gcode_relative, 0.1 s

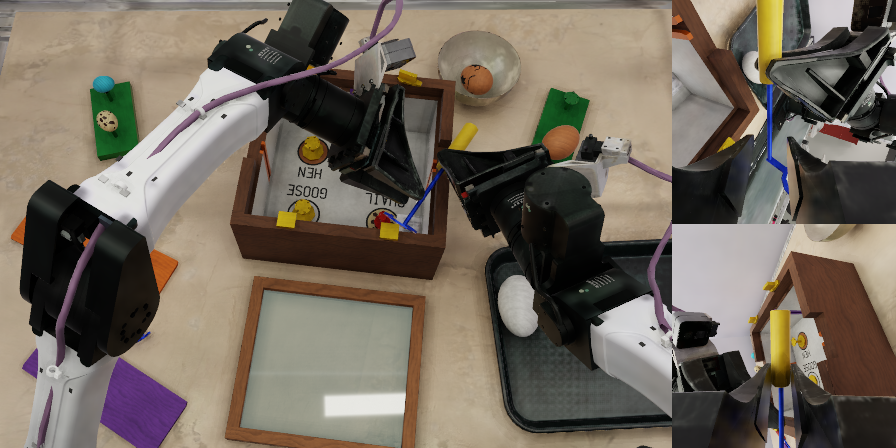R 372 -139 171, 91 22 -36, -26 -36 -89, 18. L 339 -79 181, -21 -85 -49, -26 -43 86, 31. Camera 0 2 855, 40 0 -92, -1 -100 0

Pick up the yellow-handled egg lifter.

T1 G91 G1 X0.0 Y0.0 Z0.0 A0.0 B0.0 C0.0 S0.0
T2 G91 G1 X-0.6 Y-1.6 Z-1.1 A0.0 B0.0 C0.0 S30.0
